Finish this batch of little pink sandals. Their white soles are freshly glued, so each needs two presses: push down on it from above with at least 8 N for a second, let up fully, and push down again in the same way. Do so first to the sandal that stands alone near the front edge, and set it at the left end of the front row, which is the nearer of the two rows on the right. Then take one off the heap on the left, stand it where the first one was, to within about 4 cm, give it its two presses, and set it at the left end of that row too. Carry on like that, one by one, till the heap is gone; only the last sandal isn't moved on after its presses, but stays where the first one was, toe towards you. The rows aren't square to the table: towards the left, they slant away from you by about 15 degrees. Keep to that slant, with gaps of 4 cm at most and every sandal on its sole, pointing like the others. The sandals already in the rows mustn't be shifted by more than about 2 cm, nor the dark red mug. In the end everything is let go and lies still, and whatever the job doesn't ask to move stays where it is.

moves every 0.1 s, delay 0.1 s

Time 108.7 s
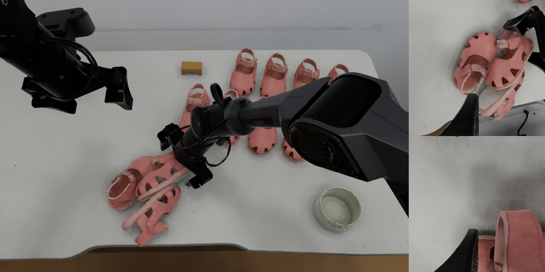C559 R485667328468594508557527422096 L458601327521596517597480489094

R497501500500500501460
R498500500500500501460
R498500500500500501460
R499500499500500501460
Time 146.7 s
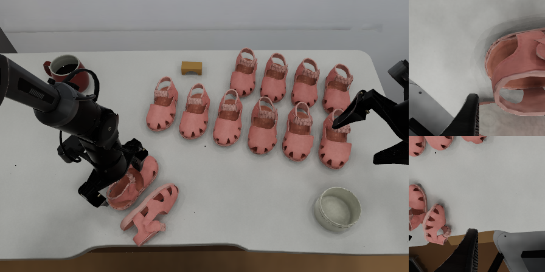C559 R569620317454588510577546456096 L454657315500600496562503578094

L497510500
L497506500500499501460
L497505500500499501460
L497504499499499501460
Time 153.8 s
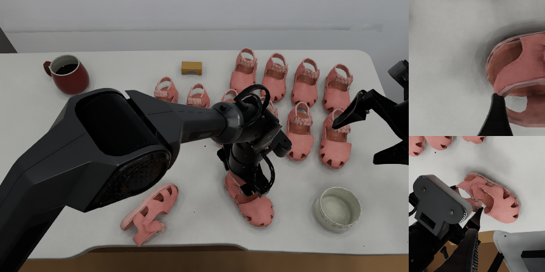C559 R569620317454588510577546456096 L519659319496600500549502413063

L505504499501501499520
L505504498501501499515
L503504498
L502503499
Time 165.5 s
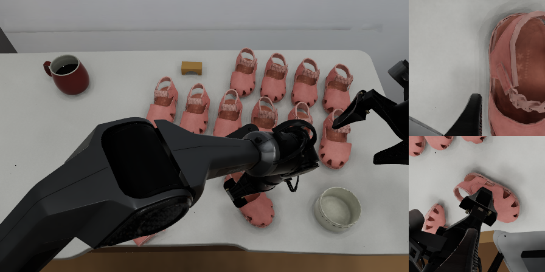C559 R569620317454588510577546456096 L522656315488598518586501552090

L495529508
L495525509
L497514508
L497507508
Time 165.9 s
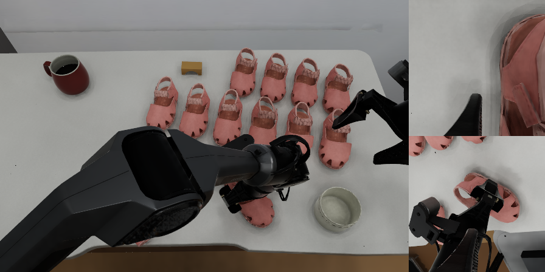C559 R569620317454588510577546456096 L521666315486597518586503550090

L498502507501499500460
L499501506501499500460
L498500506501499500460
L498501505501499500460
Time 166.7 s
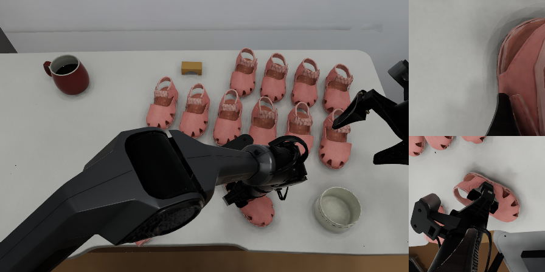C559 R569620317454588510577546456096 L521667317487597519586502551057

L497491502
L498479500
L499468498
L500465498
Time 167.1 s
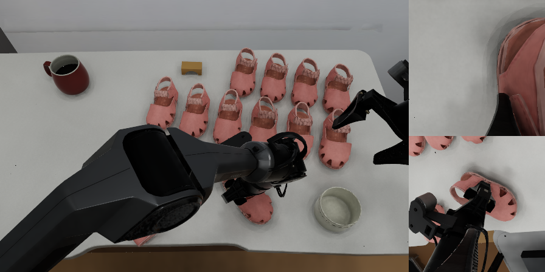C559 R569620317454588510577546456096 L520664318486597519585502552057

L500468497
L498481496
L497490495
L498494495
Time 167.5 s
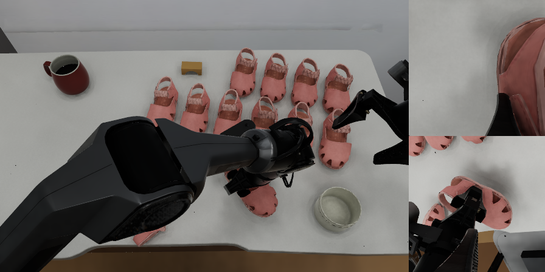C559 R569620317454588510577546456096 L521656319486597520585501552057

L498495496
L498495496
L498495496
L498496497
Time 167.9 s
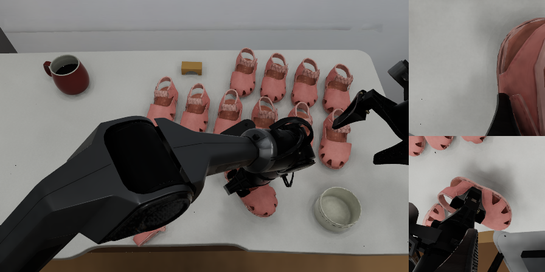C559 R569620317454588510577546456096 L521656319486597520585502552057

L498498498
L499500498
hold
hold
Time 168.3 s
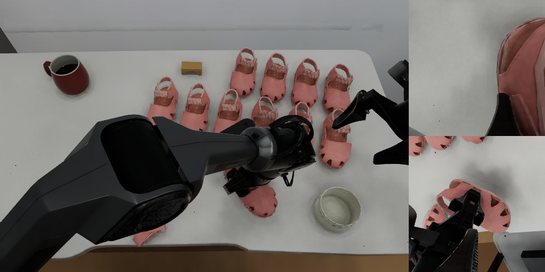C559 R569620317454588510577546456096 L521655318486597519585502552057

hold
L496497500500501500490
L493493500500502500490
L486485502500504499490
L481479505501506498490
L477476510501508498490
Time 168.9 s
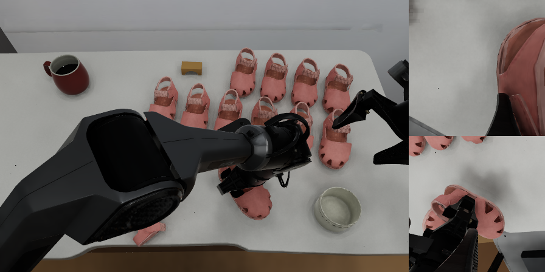C559 R569620317454588510577546456096 L516652317484597518586505550057

L474476513501509498490
L473477516502510498490
L472479518502510498490
L472481520502511498490
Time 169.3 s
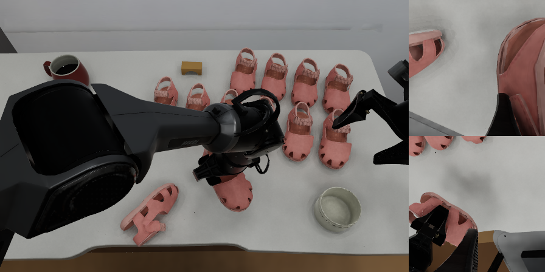C559 R569620317454588510577546456096 L506643319487597518590504543057

L472482521501512498490
L472484523501512498490
L472486525502512498490
L473489525502512498490
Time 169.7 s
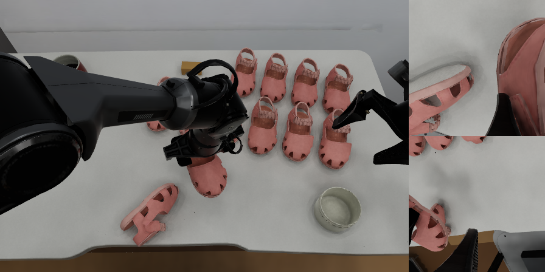C559 R569620317454588510577546456096 L495637325489597519595505532057

L473491526501512498490
L474493528501512498490
L475494529501511498490
L476497530501511498490
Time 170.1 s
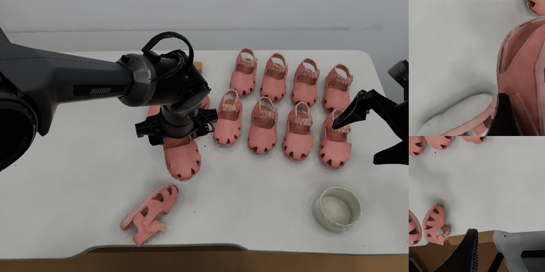C559 R569620317454588510577546456096 L484634333491598520598505520057

L476499532501512498490
L477502533502512498490
L479503535502511498490
L481506538502511497490
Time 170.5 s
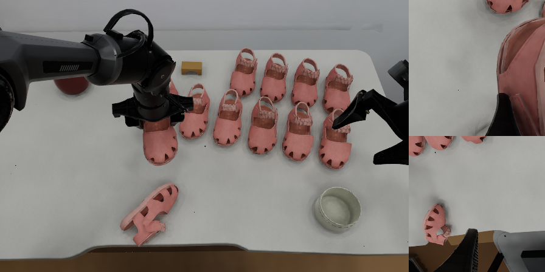C559 R569620317454588510577546456096 L474634342494598519600505509057

L482508539502511498490
L483511540502511498490
L484513540503510498490
L485514541503510498490
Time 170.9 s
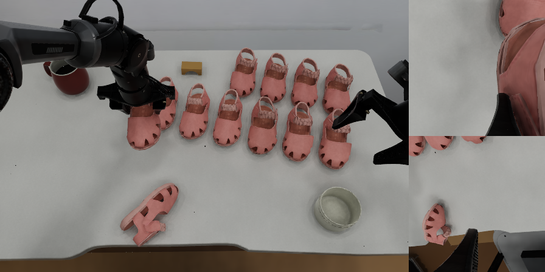C559 R569620317454588510577546456096 L466637352497598518600504497057

L485515541503510498490
L486516541503510498490
L487518541502509498490
L487519540502508499490
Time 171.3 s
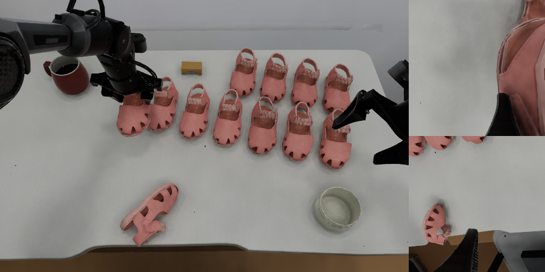C559 R569620317454588510577546456096 L460642364500598519599502486057

L487520538501508499490
L487522537501508500490
L488523536501508500490
L490524535501507500490
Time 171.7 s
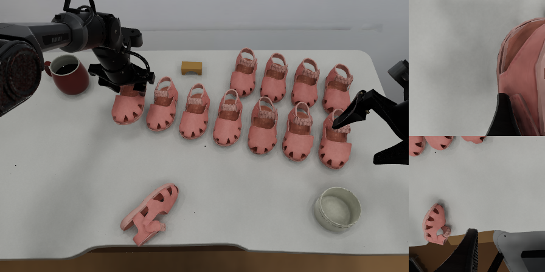C559 R569620317454588510577546456096 L455650375503598519597501478057

L492524532501506499490
L495517523501504499490
L497517517
L499518514501502499490
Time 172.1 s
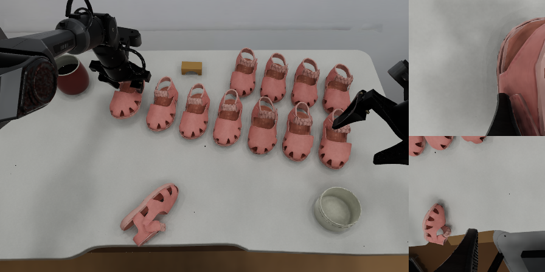C559 R569620317454588510577546456096 L452657384504598518596501472057

L500518513
L500514509
L500512507
L500510506
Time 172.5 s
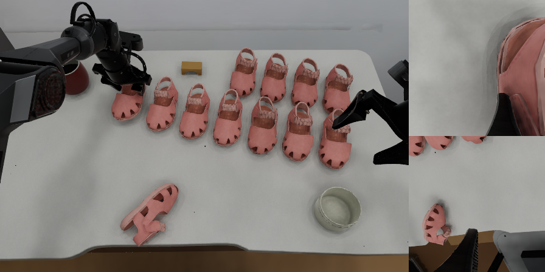C559 R569620317454588510577546456096 L452663386505598517595501470057

L500509506
L500510506
L500509507
L501508507
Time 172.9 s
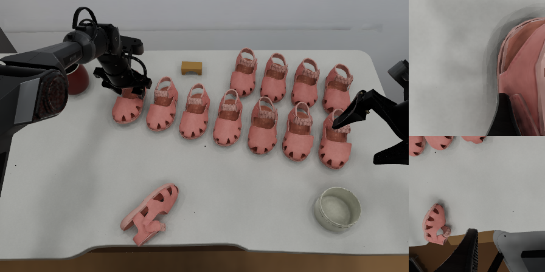C559 R569620317454588510577546456096 L452666385505599516595500469057

L501507508503500500490
L501506508503500500490
L501505507503500499490
L500505506503500500518
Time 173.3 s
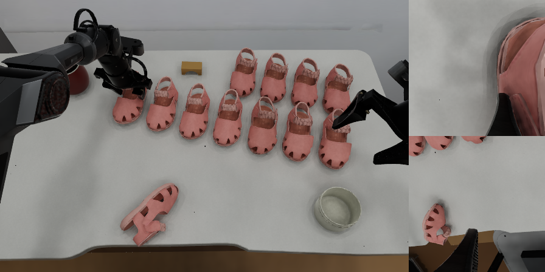C559 R569620317454588510577546456096 L452666386505599516595500469057

L501505505503500500518
L501505505502499499514
L500505505
L500503504
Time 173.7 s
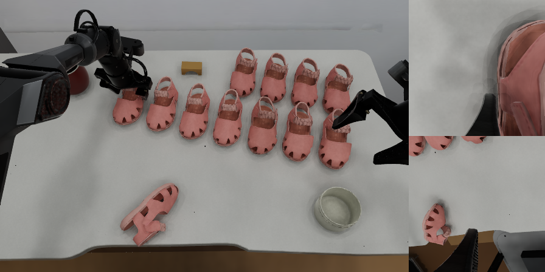C559 R569620317454588510577546456096 L452667386505598517595501469073

L501500504
L501497504
L500497503
L500498502
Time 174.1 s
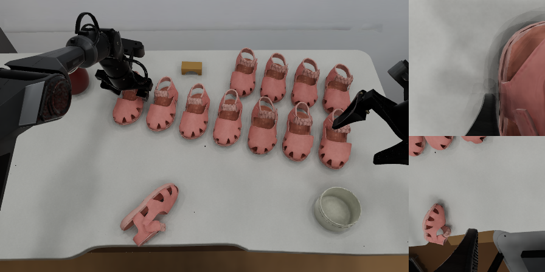C559 R569620317454588510577546456096 L452668387505598518595500469073

L500498501
hold
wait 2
R495502500500501499500 L499493498
R490504499 L499486496
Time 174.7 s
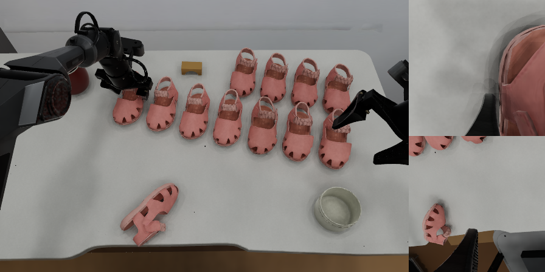C559 R569620317454588510577546456096 L452668387505598518595500470073

R481507498499503498500 L497473493
R474509498500504497500 L496463490
R477507501501505498500 L496468491
R474507501501505498500 L494470484499496498500
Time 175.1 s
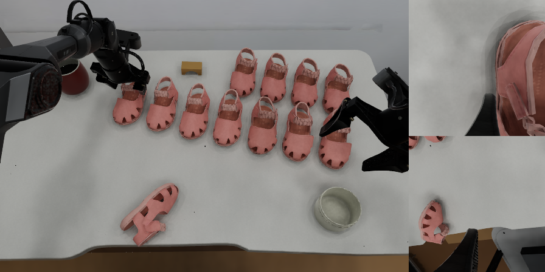C559 R563623315456589507578542454096 L451659386506598519595500470073

R468508501501506498500 L492471477498493496500
R475506502501505498500 L493480481498494497500
R474507501501506498500 L492480481498490495500
R470510501500506498500 L490479476498487493500
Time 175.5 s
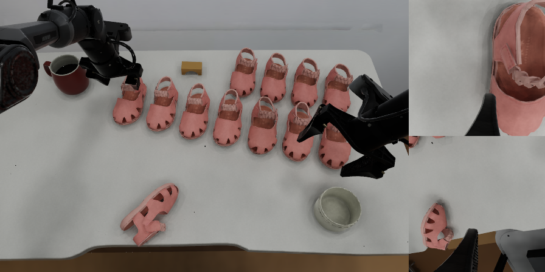C559 R554625314459591508578540452096 L449650381508598518597497475073

R463513499500506497495 L487477469497483491507
R461515498499507497495 L486476468498482490507
R461515498499507497500 L486475468498482490506
R461515498499508497500 L487475468498482490500
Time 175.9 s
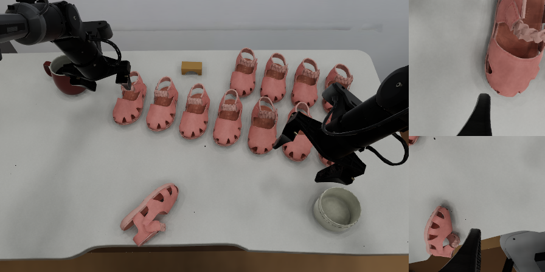C559 R543630312463593509578536448093 L445642371514597518599488493081

R460513501500507497500 L487475468497482490500
R460512503501507497500 L487476468497482490500
R460512503501506497500 L487476468497482490505
R460512502501506497500 L488476467497482490505
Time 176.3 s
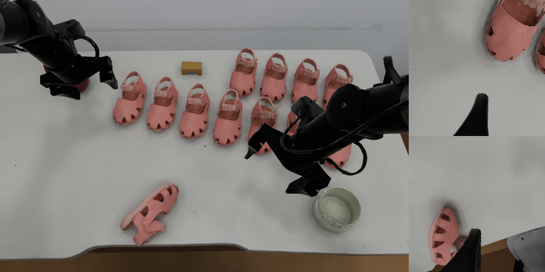C559 R530635309468595508576530442092 L440633361520596519596477513084

R459512502501505497495 L488476467497482490505
R459512502501505497495 L488476467497483490500
R458511502501505497500 L487477466497483490500
R458511501501506498500 L488477464496483489500
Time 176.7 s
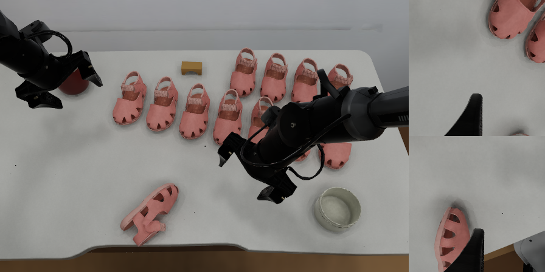C559 R518640308474596508574525438088 L436624352526594524589467533090

R457511500501506498500 L489478463495483489505
R457512499501505498500 L490478462495483489505
R457512499501505498500 L491478462494484489500
R459512497500504497500 L491478462494484488500
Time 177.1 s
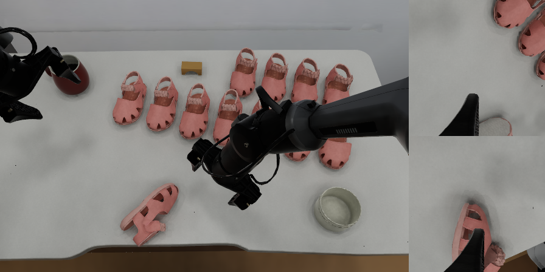C559 R504645308478597510572523434088 L430615342530591529576459550094

R461512496499505497495 L492479463495485489500
R465511495498504497495 L494482466495486490500
R473508496499503498500 L497488473496490492500
R477506496499502498500 L500493480496494494500
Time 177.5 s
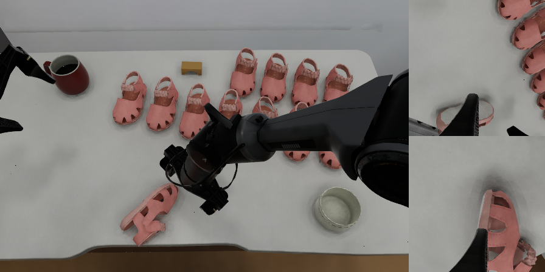C559 R492649307482598510569520431084 L426607333534588533561453564094

R480505497499502498500 L501497485496497495500
R482504497 L502499487497498496500
R485503497500502499500 L503500488497498496500
R487502497 L504500489497499497500
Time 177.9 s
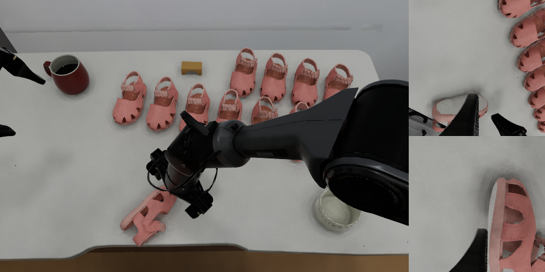C559 R486652306484598510568518429084 L425604330535587534556452567094

R490501498 L504501491497499497500
R490501498500501499500 L505502492497500497500
R490501498 L504502492497500498500
R489501498 L505503492497501498500
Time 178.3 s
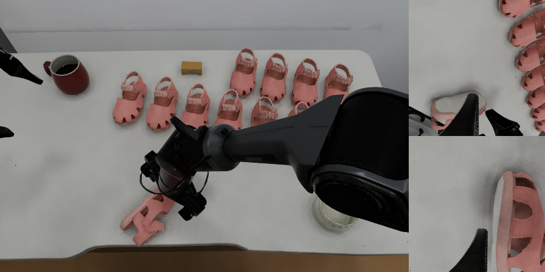C559 R484653305485598510567518428084 L424604329535587534554451568094

R491500498 L505503493497501498500
R493499498 L504502494
R495499498 L502501496
R496498499 L501501498
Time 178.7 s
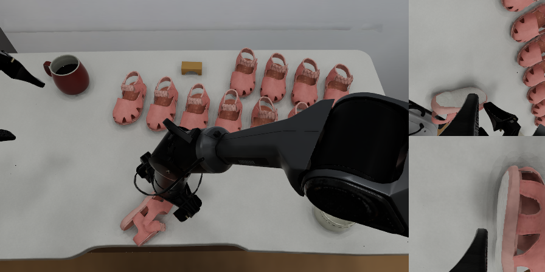C559 R482654305486598510567517428084 L426604327537587532554452569094

R497498499
R497498499
R497498499
R497498499
R498499499
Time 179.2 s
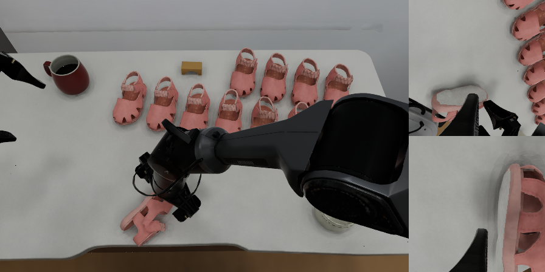C559 R481653305486598510567517428084 L426604327537587532554452569094

hold
hold
hold
R500505501
R499511501499501500500
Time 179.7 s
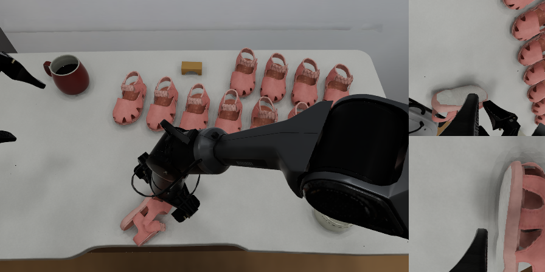C559 R481653305486598510567517428084 L426604327537587532554452569094

R497521502
R495528504
R494530504
R492530505500501503500
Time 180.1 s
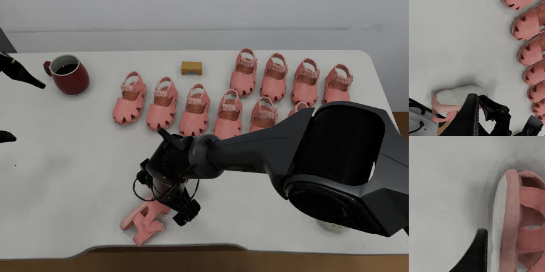C559 R482661304489599509568514428084 L426604327537587532554452569094

R491523505500501503500
R491517505500501503500
R493509504500501503500
R494504504501501503500
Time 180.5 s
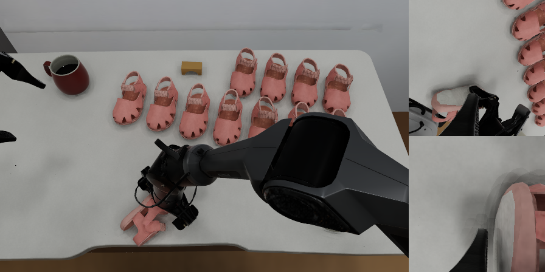C559 R481669305489599508568514428084 L426604327537587532554452569094

R495501504501501503460
R495500503501501503460
R496499503500501503460
R498500502500501502460
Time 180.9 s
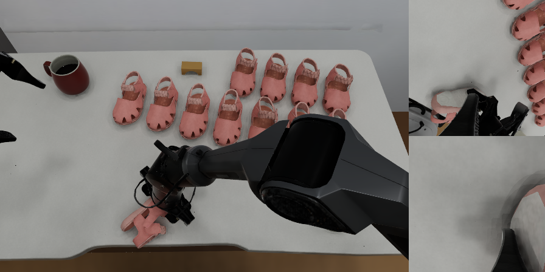C559 R480670305488599509568515428047 L426604327537587532554452569094

R499500501500501502460
R499500502500501501460
R499500502500501501461
R500500501500501501461
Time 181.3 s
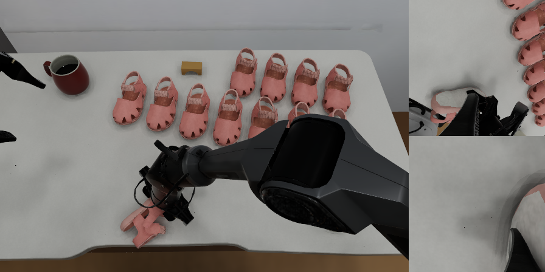C559 R479670305487599509568516428040 L426604327537587532554452569094

R501495501
R501490501
R501476500
R501464500
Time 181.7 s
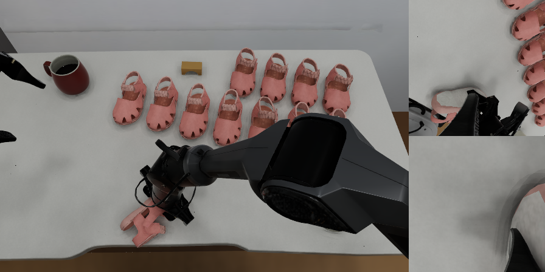C559 R479669306486599509567516427040 L426604327537587532554452569094

R500461500
R502466499
R504479498
R504489498
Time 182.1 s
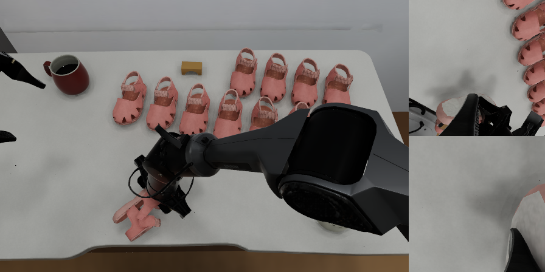C559 R478659306484598510566519428040 L426604327537587532554452569094

R504494498
R504495498
R503495499
R503495499
